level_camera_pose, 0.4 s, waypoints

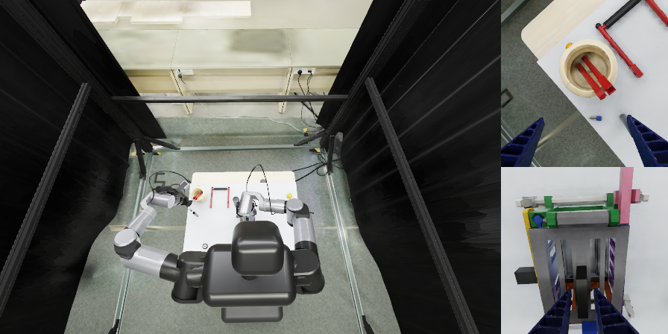R -11 1328 252, 1 100 1, 100 -1 2, 25. L -400 1246 364, 20 91 36, 79 6 -61, 89. Camera 1440, 1 91 42, 100 -1 0
R497832313501600501600499502025 L400812341520591536579506439089

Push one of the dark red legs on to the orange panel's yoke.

R497832313500600501600500502026 L399812341516591539553525419089
